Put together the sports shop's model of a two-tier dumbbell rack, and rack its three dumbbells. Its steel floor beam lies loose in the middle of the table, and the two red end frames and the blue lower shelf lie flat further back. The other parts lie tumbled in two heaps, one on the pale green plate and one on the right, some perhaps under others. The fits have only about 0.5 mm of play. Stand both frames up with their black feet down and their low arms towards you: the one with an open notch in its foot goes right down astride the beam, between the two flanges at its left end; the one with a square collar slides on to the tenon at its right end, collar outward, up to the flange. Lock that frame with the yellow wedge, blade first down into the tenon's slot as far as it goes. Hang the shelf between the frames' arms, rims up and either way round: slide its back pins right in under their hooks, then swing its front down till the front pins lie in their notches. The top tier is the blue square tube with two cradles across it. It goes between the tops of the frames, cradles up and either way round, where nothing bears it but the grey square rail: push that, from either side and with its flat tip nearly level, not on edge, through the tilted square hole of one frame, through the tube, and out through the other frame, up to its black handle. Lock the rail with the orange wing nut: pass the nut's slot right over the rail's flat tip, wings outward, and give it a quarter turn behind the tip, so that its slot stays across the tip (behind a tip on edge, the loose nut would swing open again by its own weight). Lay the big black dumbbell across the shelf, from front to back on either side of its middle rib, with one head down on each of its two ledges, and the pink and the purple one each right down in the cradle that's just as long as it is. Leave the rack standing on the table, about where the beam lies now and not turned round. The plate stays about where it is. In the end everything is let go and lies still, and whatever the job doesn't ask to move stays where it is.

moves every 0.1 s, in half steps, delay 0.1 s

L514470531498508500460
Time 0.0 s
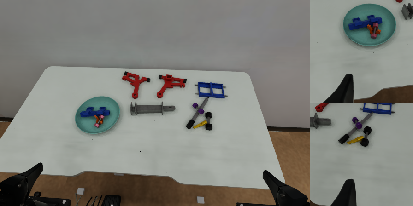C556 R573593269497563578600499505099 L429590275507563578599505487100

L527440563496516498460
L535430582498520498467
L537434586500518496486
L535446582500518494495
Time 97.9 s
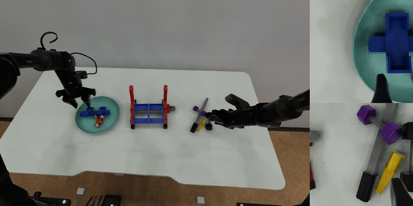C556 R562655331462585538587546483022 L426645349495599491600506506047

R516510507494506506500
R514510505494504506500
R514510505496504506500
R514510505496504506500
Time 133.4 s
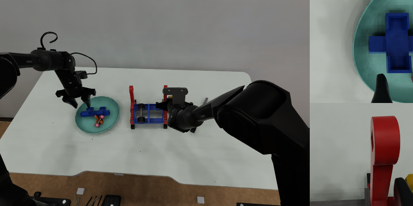C556 R521647357500558581600502499016 L426645349495599491600506506047

R504522496498500498490
R508520494500500498490
R506518492506500498490
R503516490510500497490
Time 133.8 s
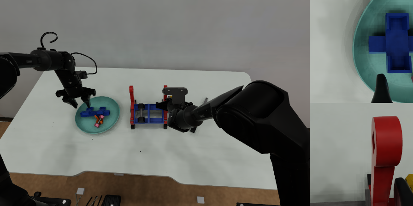C556 R521647357500557582600502499016 L426645349495599491600506506047

R501522486510498497490
R497526482508496498490
R495526482504496496490
R497522484
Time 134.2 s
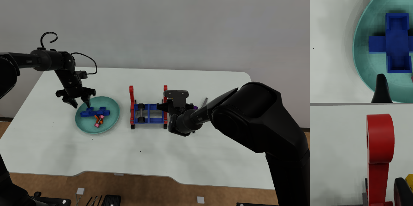C556 R522647357500551586600502499016 L426645349495599491600506506047

R499520486
R499518488
R501520488
R501520488
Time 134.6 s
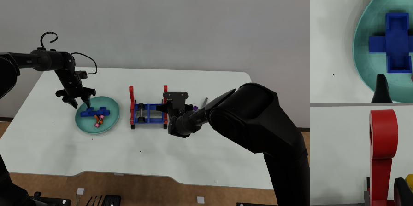C556 R521647357500550587600502499016 L426645349495599491600506506047

R501516490
R501516490
R502514492
R502514492
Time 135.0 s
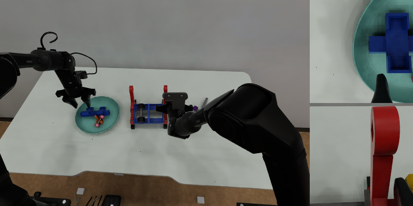C556 R521648357500549587600501499016 L426645349495599491600506506047

R502514494
R502512494
R502512494
R502512494
R502512494
R500510494
R500510496
R500510496
R502510496
R500508496
R502502498492500500490
R504496500488500501490
R504494500484500501490
R504492500484500501490
R504486504486502503490
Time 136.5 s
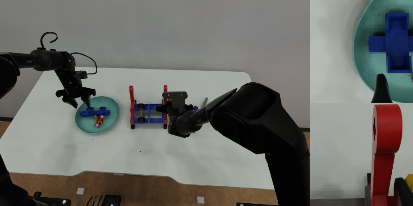C556 R521648356499553585600500501016 L426645349495599491600506506047

R506482506488504503490
R500476508
R498480508
R497480510504502502490
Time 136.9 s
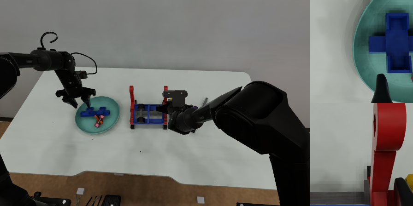C556 R522649355500560580600500500016 L426645349495599491600506506047

R497480510508502502490
R497482510506502502490
R496484508506502504490
R494486508
R494488508504502502490
R497490510
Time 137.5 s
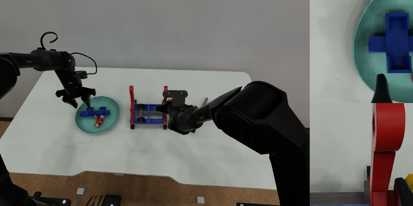C556 R522649355500560580600501499016 L426645349495599491600506506047

R499490514
R499490516
R499492516
R499490518
R499490520
R499490518506502502490
R499488518508502502490
R499488516514502503490
R497488514518502503490
R497490510518500501490
R498492508516500501490
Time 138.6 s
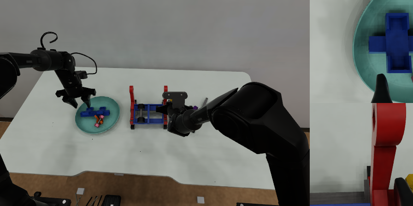C556 R521650355500557582600501499016 L426645349495599491600506506047

R500490506514500499490
R500488506512500499490
R500486508510500499490
R501486510508500500490
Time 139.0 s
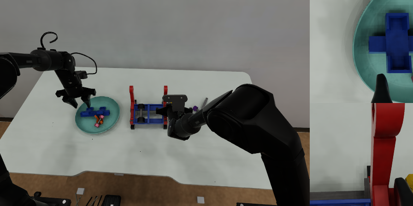C556 R521651355500553585600501499016 L426645349495599491600506506047

R501486510
R501486510
R501486510
R501488510
R500488508
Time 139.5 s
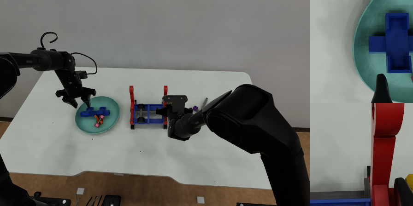C556 R521651354500553585600501499016 L426645349495599491600506506047

R498488508
R498490508
R498490506
R502492508504500504490
R507494510506502508490
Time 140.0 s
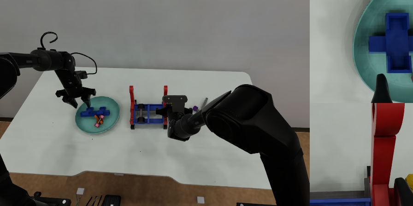C556 R521651355500552585600501499016 L426645349495599491600506506047

R506498508507504512490
R508502506507504512490
R508506504505506512490
R510508501503506512490
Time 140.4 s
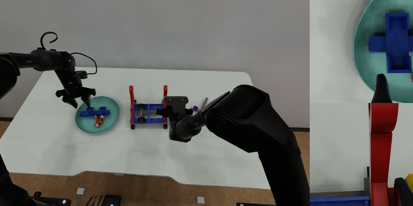C556 R522651355498550587600503500016 L426645349495599491600506506047

R513532487490504507490
R517556473478506505490
R520574463470504502490
R523592453462504498490
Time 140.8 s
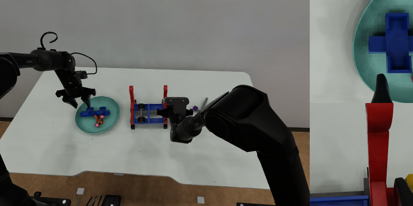C556 R522652355497548587600505500016 L426645349495599491600506506047

R524588455464504498490
R522584455466504498490
R511546475480502501490
R502514494492502502490
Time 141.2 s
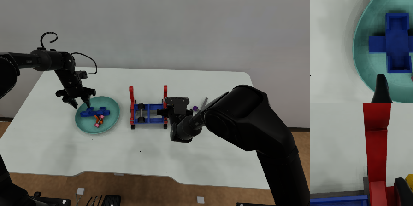C556 R522653355497550587600507499016 L426645349495599491600506506047

R502502498498502502490
R504494502504502502490
R504498500
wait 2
R504500500
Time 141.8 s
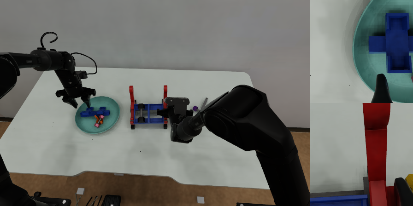C556 R522653355497549587600507500016 L426645349495599491600506506047

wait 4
R500500500500502500514 L498530498
R498500498500500498508 L498560494498498498500
R494500498500498498505 L497584490
R492494500 L497574490
R495484488 L498546494
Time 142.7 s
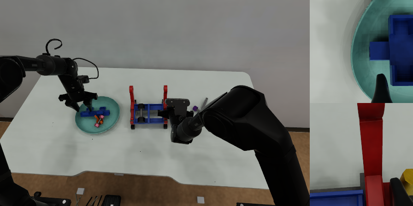C556 R523654354498550587600506499024 L426653348495599490600506506047

R501478474500502502500 L498520498
R506472460494496498500 L498510500
R514466455488490495500 L498508498
R517470475481480491500 L498508498
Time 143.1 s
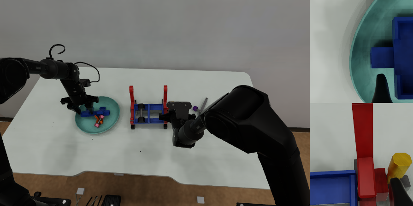C556 R525654349499553585600504499024 L426656347495599490600506506047

R518480493473472489500 L498508498
R519486513471468488500 L498508498
R521486519471466486500 L500506498
R523488519471466484500 L502504498
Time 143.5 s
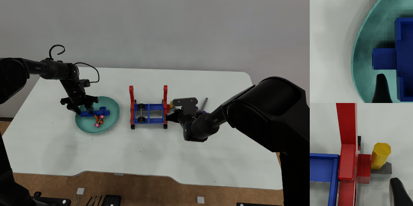C556 R530653347493565575599499511024 L425657347495599490600506506047

R521488521471464484500
R523488521471464484500
R527488521471464482500
R531492516471464482500
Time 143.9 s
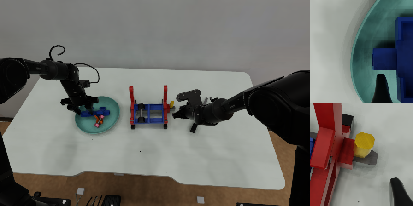C556 R535655349488579559596495527024 L426657347495599490600506507047

R533494516471464482500
R535492516469464482500
R539492514469464482500
R541496512469468482500
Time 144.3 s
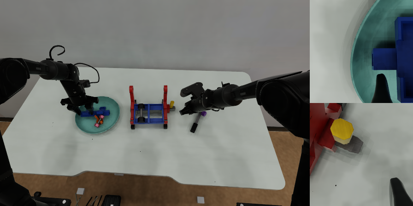C556 R541655351486589542589493545024 L426657347495599490600506507047

R536496508473472483500
R528496506477476487500
R518492505485482491500
R514490507490484493500
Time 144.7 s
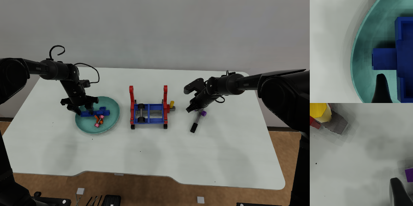C556 R547656353488596527582494557024 L426657347495599490600506507047

R513486509492486492500
R515484513492486492500
R517484513492486492500
R517486513492486492500
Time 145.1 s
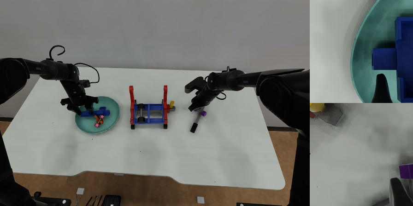C556 R549656354490597521578495562024 L426657347495599490600506507047

R515486509494488494500
R508486508496490496500
R504486506498494496500
R502486506
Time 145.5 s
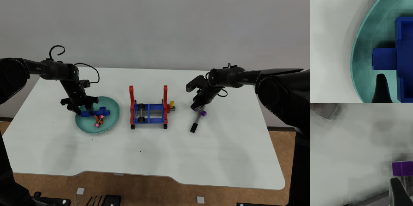C556 R551656354491598516576496565024 L426657347495599490600506507047

R500486506
R500486506
R498488504
R498490502
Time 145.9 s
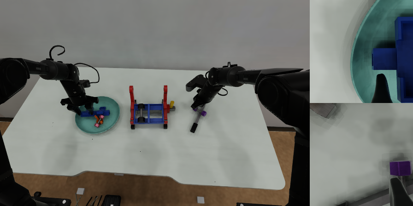C556 R551656355492598516575496566024 L426657347495599490600506507047

R498492502
R498492504
R498494504
R498494502
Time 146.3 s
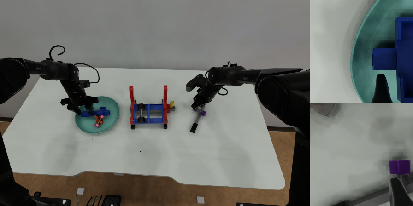C556 R551655355492598515575496567024 L426657347495599490600506507047

R498496500
hold
hold
hold
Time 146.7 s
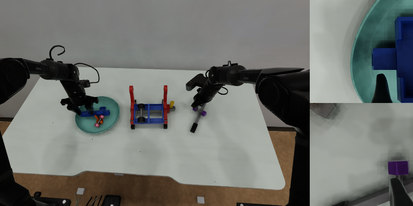C556 R551655355492598516575495567024 L426657347495599490600506507047

hold
hold
R498520502500498500522 L500500500500500500460
R496534506502498500522 L500500500500500500460
R496544508502498500512 L500500500500500500468
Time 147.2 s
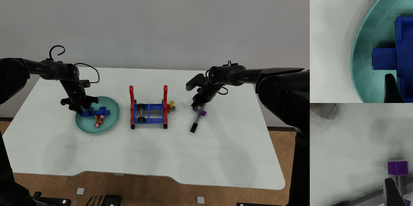C556 R551655355492598516575495566039 L426657347495599490600506507030

R496548508 L500500500500500500475
R494542508 L500500500500500500475
R494534508 L500500500500500500475
R494528508502498498500
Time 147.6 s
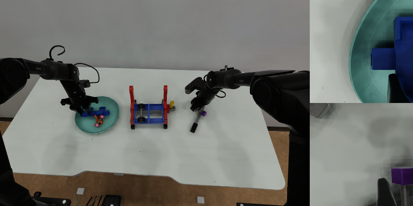C556 R551661356492598516574495567045 L426657347495599490600505507027

R494528508
R494528506
R494528506
R496524506
